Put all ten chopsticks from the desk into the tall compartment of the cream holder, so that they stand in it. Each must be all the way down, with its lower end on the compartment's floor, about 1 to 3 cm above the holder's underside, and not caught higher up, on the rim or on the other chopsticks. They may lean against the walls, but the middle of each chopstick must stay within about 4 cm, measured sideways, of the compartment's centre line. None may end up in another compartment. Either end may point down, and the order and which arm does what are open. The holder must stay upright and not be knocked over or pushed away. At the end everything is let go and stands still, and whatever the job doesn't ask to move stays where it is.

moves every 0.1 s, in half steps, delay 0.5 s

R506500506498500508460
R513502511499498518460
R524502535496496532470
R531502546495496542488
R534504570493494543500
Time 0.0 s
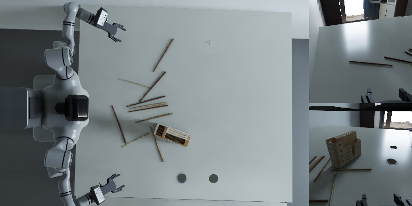C587 R473961150576557531537501407062e398919175 L475961357577557471463502407062e404921330

R533506580491496543500
R532508598492496537500e554500497
R530512604494496530500e552500501
R527516607491498525500
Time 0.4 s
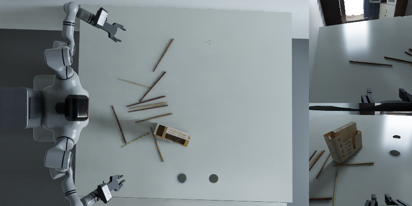C587 R477961154564570530536507407020e402919174 L475961357577557471463502407062e404921330

R529518614491500521500
R530526622495500514500e543508547
R532530622494502508500e531506546
R535538616492504502500
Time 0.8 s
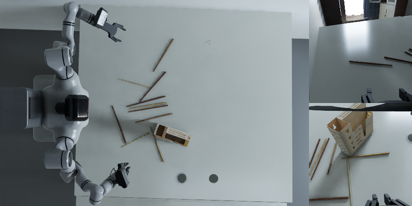C587 R483963173540588528534514407018e414920174 L475961357577557471463502407062e404921330

R541544616492504498500
R545554613494504492500
R551558605493504486500e518496503
R551562585493506484500
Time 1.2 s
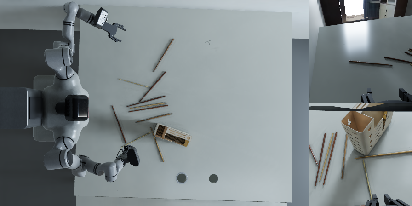C587 R489968197527594522530514406018e425921182 L475961357577557471463502407062e404921330

R554562569491504483500
R541546550493502484500e530490502
R532526534495500488500
R519512509498500494500
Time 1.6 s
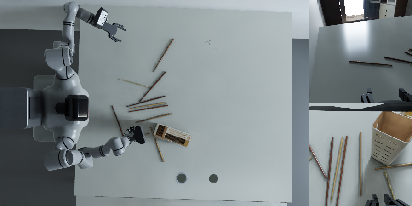C587 R497979221530594516526508404018e428922191 L475961357577557471463502407062e404921330

R504502508
hold
hold
hold
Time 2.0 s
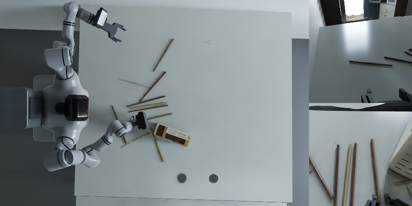C587 R506991234540591510523501403018e433921192 L475961357577557471463502407062e404921330

R498514498
R498526498498502500500
R498526496
R500520502e519492479
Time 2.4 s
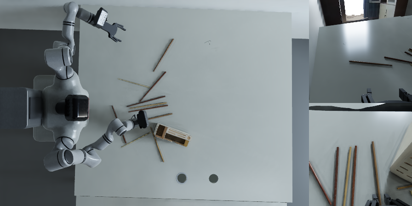C587 R508991235541591510523500403018e434920192 L475961357577557471463502407062e404921330

R500516500e524488474
R506510494
R504508496500500500494
R502508502502500500494
R502506500500500500492e525486480
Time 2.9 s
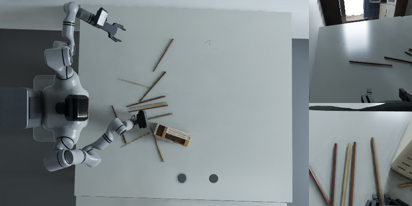C587 R507996235541591509522500402018e434920192 L475961357577557471463502407062e404921330

R500506498500500500495e531482476
R502502494498498500490
R500502496498500500493
R498486498
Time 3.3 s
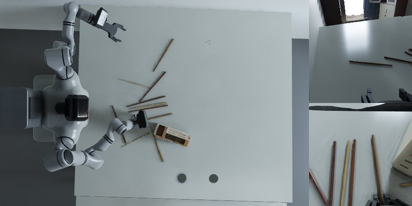C587 R507999235541591509522500402015e437919189 L475961357577557471463502407062e404921330

R496472498e528480474
R496464496e536472468
R499462490
R500478494
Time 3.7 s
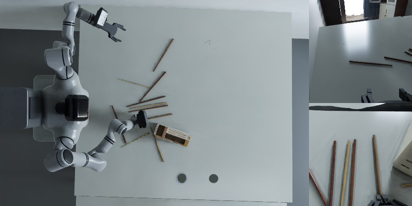C587 R507999235541591509522500403004e441917186 L475961357577557471463502407062e404921330

R500494496
hold
hold
hold
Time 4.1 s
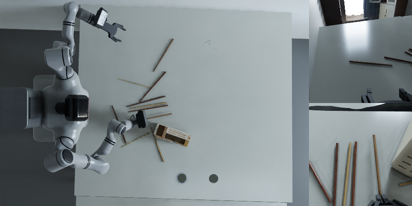C587 R506994235541591509522500403004e445914183 L475961357577557471463502407062e404921330

R504486496494488498496 L506504494498498508460
R508472494486474499496 L513508489495496514460
R515444487476452495496e559448478 L525514476491492525469
R519422483468436494496e568432472 L530518470488488535488
R526408470463432492496 L536518464490488537500
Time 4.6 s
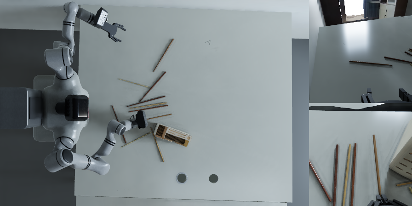C587 R506992235541591509522500403004e446913181 L475961357577557471463502407062e404921330

R526404468463430492496 L536520468492488539500
R528400466463430490496 L538518468492484539500e543496511
R528396464465430490496 L538516472494482536500e543492515
R528394462467430488496e520416459 L535514478496480534500
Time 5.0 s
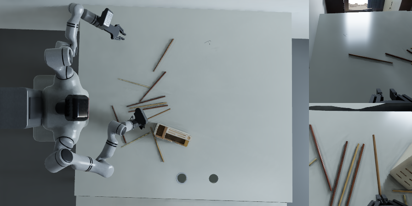C587 R507984234540591508548487413004e453906178 L478963355569567472470491405020e408921329

R528392460469432486496e507420455 L534514474496480534500
R524398460469432486496 L538514472500478534500
R526396460469432484496 L538514474502474534500
R528396462471432482496 L540516471502472530500e558480500
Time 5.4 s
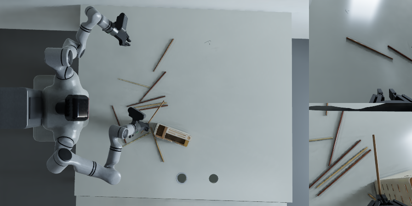C587 R511964228541591506584465458004e464889172 L486968347550582473487476404018e418921330

R528396464471432480496 L540516471504470528500e554476503
R528402468470434476496e461442452 L543516477509468523500
R528406472470434474496e453456453 L548516473511466521500
R524420474470436472496 L550520465511464515500
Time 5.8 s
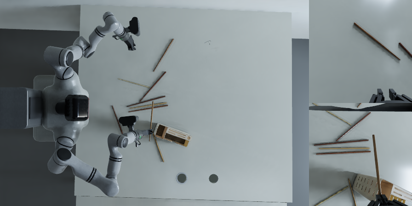C587 R515943221546588508587453517004e465871163 L493972342531592478512474404018e431918330

R527424480472436466496 L554522465515462511500e545476475
R527438488472436462496 L556528465518462503500e533482476
R528450494473438460496 L560528472520464495500
R529470508473442456496 L558534468519466491500
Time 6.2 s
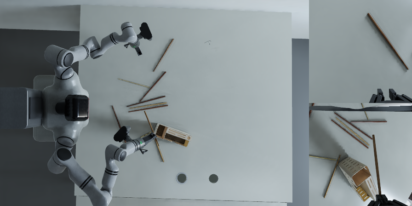C587 R521921215554583515554452569004e459856152 L500976336515598488541482411018e443914328

R531484518475446451496e464548474 L560534462519470485500
R526506532479450451496e477572483 L554532471517474481500
R527520540483456455496 L551532475517478481500
R516522537488470467496 L537524482511486487500
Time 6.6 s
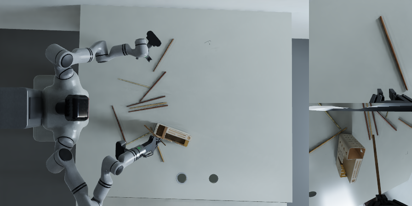C587 R526906213564572528499465594004e448851144 L511982330511599503568495427018e452910321

R512514527497482478497 L527512484507494490500
R505510516497490490496 L514504493504496494500
R502504504 L504502494
Re500510502
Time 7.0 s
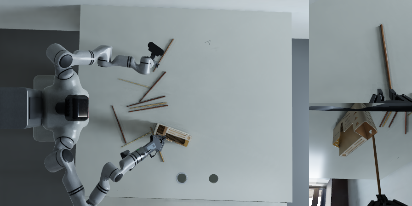C587 R533904218572554544453493588004e441860139 L523989324519596521583496444018e456908316

hold
hold
hold
hold
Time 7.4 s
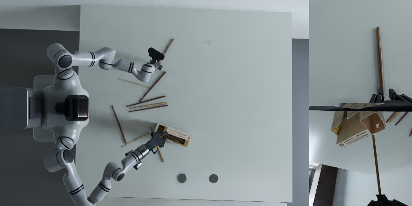C587 R535907222573546550442504581004e440867139 L527992322523594526586493449018e458906313

hold
hold
R500512498 L502510500
R498526496 L502520500500502500500
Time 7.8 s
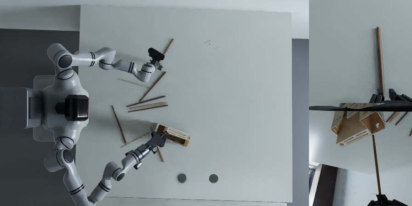C587 R535907223573546550442504581004e440868139 L527992322523594526586493449018e458906313

R498552492 L502522498
R497568490 L502522496
R496578492 L502516496e510488507
R496578496 L502510498e509488513
R496578500 L504506508500500500494
R496578500 L502506506500500500494
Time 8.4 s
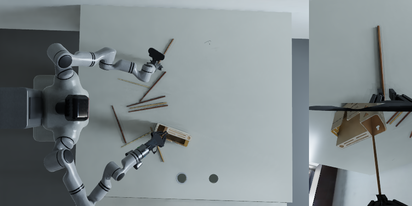C587 R535911222573546550442504581004e439871139 L528994322523594526585493449018e459905313

R498576502 L502504502500500500492
R498576502 L500506502500500500495
R502566508496502504496 L500504500500500500490
R507558514492502506496 L500502498500500500493e507492516
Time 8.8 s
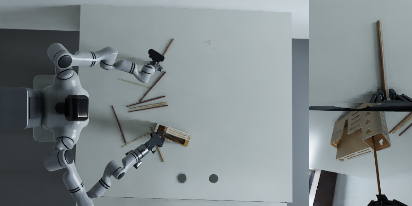C587 R534926220574546550442504581004e435882141 L527998321523594526585493448017e460903313

R507538518494498506497 L498486496e504492528
R505526514494498506496 L496474496
R506512506496500502514 L496466504
R504508504498500500514 L494462504
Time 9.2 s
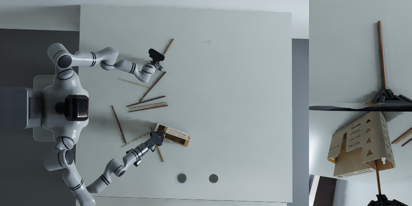C587 R534942220573547549442504582004e434891145 L528999322523594526585493448006e461903313

R502504500498500500511 L498476506
L498494508
L496500506
L496500506
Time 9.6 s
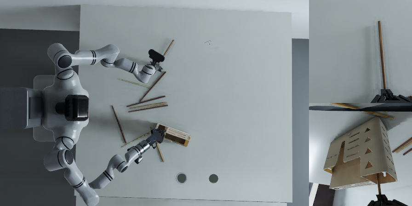C587 R535950223571552547442506581005e437894148 L528995320524594525585493448004e461902316

L498500506
L500500506
L500500504
hold
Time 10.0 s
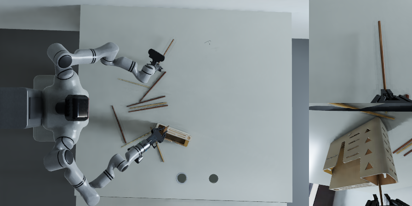C587 R535951223571552547442506581017e437895149 L527992319524594525585493448004e461902319

hold
hold
R494494496504502506500 L507488486498516500496
R488490495507506510500 L512476471494528498496
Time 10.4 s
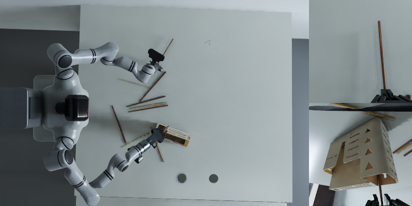C587 R535951223571552547442506581017e437895149 L527992320523594526585493448004e461902319

R477488485511510517500 L517460453490548497496
R469486482515514523500 L520448441488566497496
R466486476516516527500 L524438434488572493496
R463490478516516529500 L524434432489574489496
R465496478514518529500 L522434431493574482496
R465500480514520529500 L520432433495574478496
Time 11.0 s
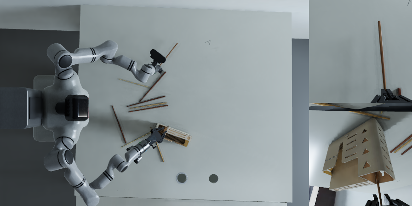C587 R533949223570554547444500583017e437893147 L530988315528594518575490434004e460902322

R461504484516520529500 L518432433496574474496
R461508484514520529500 L518430435496572470496e489494525
R461514486514520529500 L512430437498570466496e487500519
R463516488514520529500 L508432435500568464496
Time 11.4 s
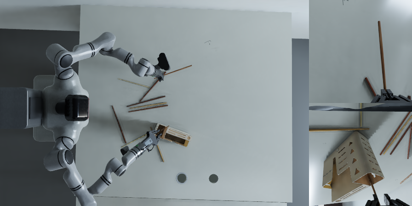C587 R526946219563562547456479587017e436887143 L534974299538592492526482405004e458900332

R461522490512520531500 L506430436502566460496
R463522492512522529500 L506426438503564454496
R464524496510522529500e496514504 L502428442505562452496
R462530496510520529500 L500430442507558449496
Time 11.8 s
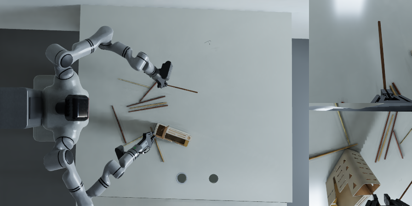C587 R518947216556569545475462589017e434884141 L538960285545583467465482408004e456898338

R460534500510522529500 L498430442509556445496
R462536496510524529500 L497430444509554443496
R462536500508522528500 L495432446510548439496e495514490
R462540500506522530500 L493434446512546437496e495516486
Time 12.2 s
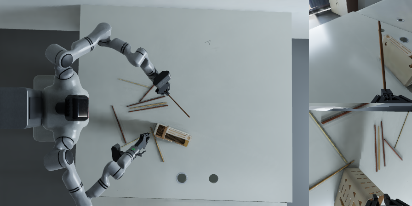C587 R511951215547577544499451587017e434883141 L539945271547570446421505439004e455896342

R462540502506520528500 L485440445516544437496
R464540504506522528500 L487436447516542435496
R462542504504524528500 L485440447518538433496
R462542506504522528500 L485442449520534433496
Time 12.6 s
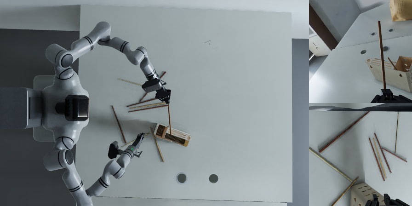C587 R502959214536583542528448580017e434887142 L539928258548553430417553483004e455896342

R464542504504522528500 L483448451524530430496
R462542506502522528500 L485452455526528428496e501512484
R460542508502522528500 L485458455532524428496e505508482
R462542508500522526500 L485464455534520432496
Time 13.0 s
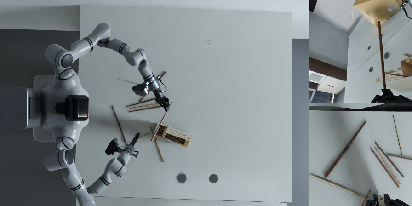C587 R495966214526588540548452573017e435890144 L537917248547542422447584513004e455898341

R462542506500522526500 L489470457538520430496
R462540506500522526500e504530526 L494476462540516431496
R458538507498522528500e504530528 L498484464544512435496
R458538509498522528500 L502490464548510437496
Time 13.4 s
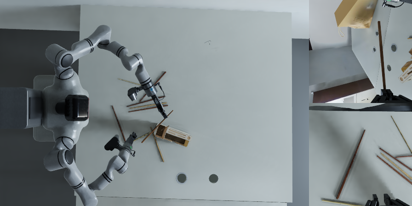C587 R488975215515591538569463562017e437893147 L534907239548533419503592539004e455899339

R462534508496520526500 L504500464551508443496e525496454
R462532508495520524500 L506506464549504449496e525498446
R472522508497514516500 L504510470536502466496
R480514505499508512500 L503506478525502478496
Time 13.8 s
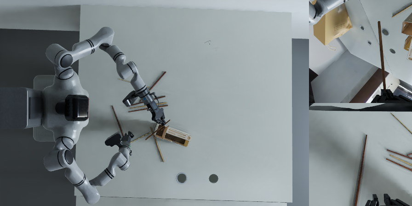C587 R480984215503594535584479550017e438898152 L532902231554531421551563559004e458897336

R492506502498504506500 L501504490513502491496
R496502502 L500502494
hold
hold
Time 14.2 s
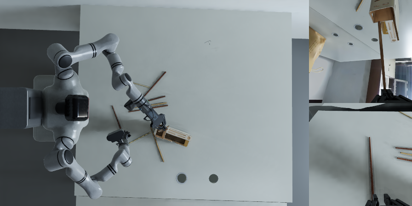C587 R473990216491594533593496536017e440902156 L533903225563535431569514571004e463895328

hold
hold
hold
hold
